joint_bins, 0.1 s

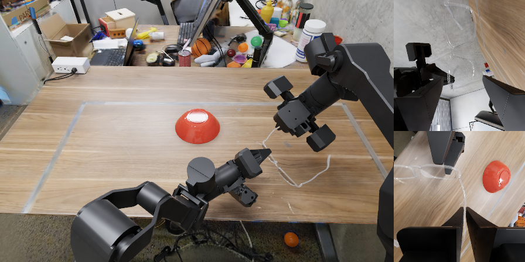R joints 5 120 125 -78 -16 -122, 453 -166 198, 26 30 -92, 72 58 39, 2. L joints -36 124 55 75 23 112, 398 -118 148, 52 -85 10, 40 14 -91, 61. Camera 21 38 641, 68 1 -73, 1 -100 0

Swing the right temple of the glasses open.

126 129 128 130 129 138 0 135 117 126 108 125 129 183
